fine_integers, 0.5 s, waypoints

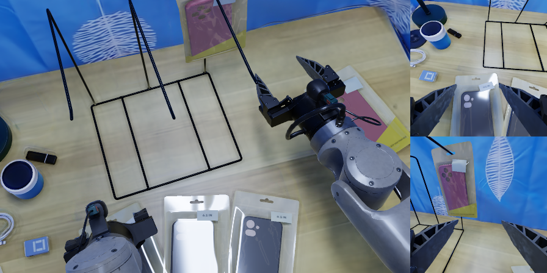R 513 -153 152, 93 30 -19, 31 -95 -1, 82. L 293 169 65, 49 14 -86, 27 -96 0, 81. Camera 103 37 859, 39 -6 -92, -14 -99 0
51253,-15256,15170,-22536,-3454,-18553,8150,29337,16941,6469,-29345,-4115,-8058,8137

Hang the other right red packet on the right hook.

49765,-24223,9966,-25972,-5021,-13430,8255,25505,16421,4350,-29795,-4703,-6411,8255
